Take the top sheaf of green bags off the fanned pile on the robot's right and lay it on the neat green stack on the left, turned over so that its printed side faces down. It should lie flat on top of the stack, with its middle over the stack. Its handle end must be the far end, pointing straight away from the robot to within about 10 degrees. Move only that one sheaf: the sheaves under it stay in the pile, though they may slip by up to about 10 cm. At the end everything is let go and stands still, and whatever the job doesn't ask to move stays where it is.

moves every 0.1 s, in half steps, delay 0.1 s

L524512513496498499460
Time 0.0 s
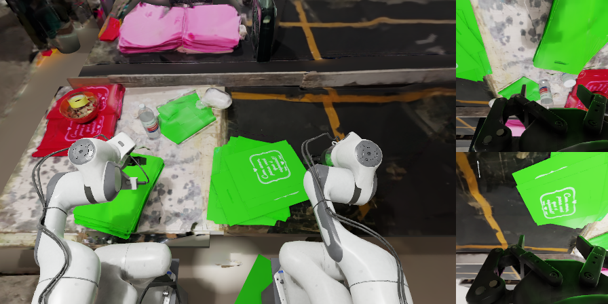C555 R590707384500587550400500500087e575665234 L408711382499589546400500497087e425663233

L547524525491494498460
L555528530491494498460
L570534541491492496460
L577536547489490497467
L577536547488490495477
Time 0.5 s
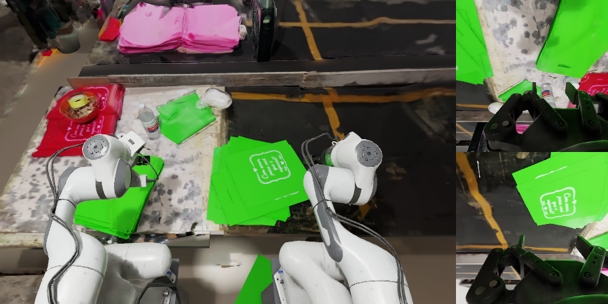C555 R590707384500587550400500500087e575665234 L415715385498591542400500495050e425659238

L580536550486490495486
L581536554486490495500
L584536558486488495500
L565526546490490494500
L567528547490490494500
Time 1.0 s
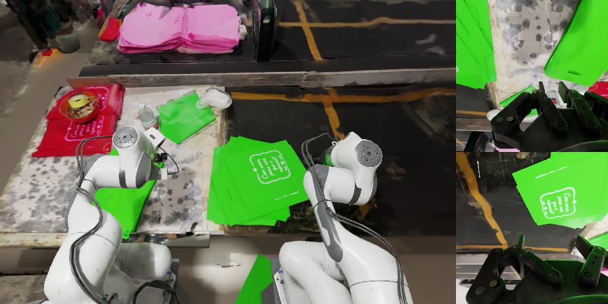C555 R590707384500587550400500500087e575665234 L428723391496594535401500490031e425650249

L571530546490490494500
L580536550488490495500
L566528543491492496500
L569532545490492494500
L574534548488490495500
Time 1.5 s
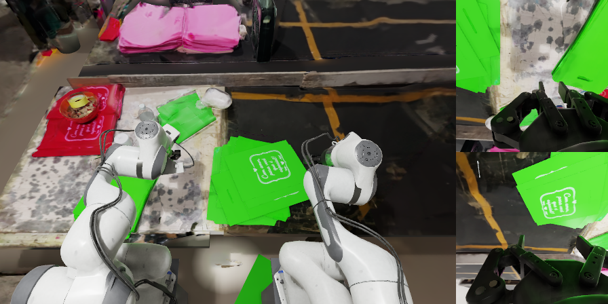C555 R590707384500587550400500500087e575665234 L438730397496596529401500485031e427643262

L582540550488488493500
L568530543490490494500
L569536545490490494500
L571540546490490494500
L578544551490490494500
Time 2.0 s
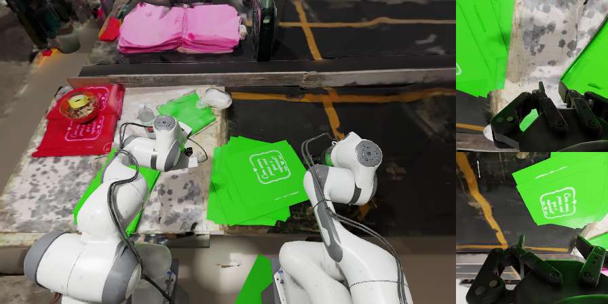C555 R590707384500587550400500500087e575665234 L449738403496597522402500481031e429639276

L562534542493492496500
L562538544493492496500
L563540548493492498500
L569546553493492498500
L554536544496494499500
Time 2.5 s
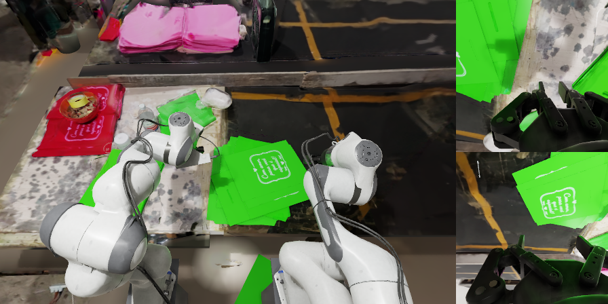C555 R590707384500587550400500500087e575665234 L460746408498599516403502477031e430637291

L557542548496494499500
L558544550496494499500
L566550552496492499500
L554540544496494499500
L559544545496494499500
